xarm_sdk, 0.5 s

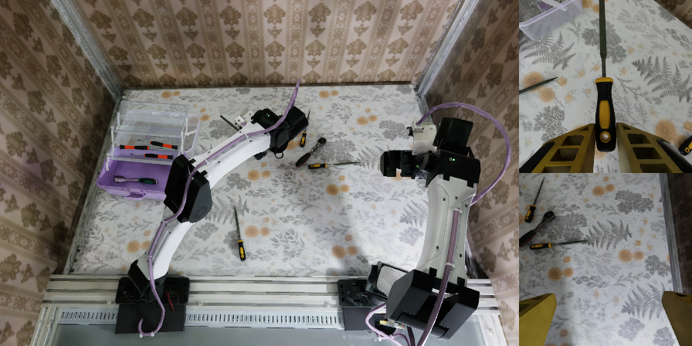R 281 -370 226, 57 -1 -82, 0 -100 1, 93. L 411 28 134, 52 37 -77, 68 -72 12, 15. Camera -150 -38 954, 48 5 -87, 2 -100 -5
right.set_servo_cartesian([280.8, -370.2, 226.1, 179.5, -34.4, 0.3])
right.set_gripper_position(849)
left.set_servo_cartesian([410.9, 28.4, 133.6, 171.5, -39.0, 48.9])
left.set_gripper_position(140)

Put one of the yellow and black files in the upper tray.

right.set_servo_cartesian([280.9, -370.1, 225.9, 179.5, -34.4, 0.4])
right.set_gripper_position(850)
left.set_servo_cartesian([433.7, 127.6, 194.9, 162.1, -39.3, 72.6])
left.set_gripper_position(0)
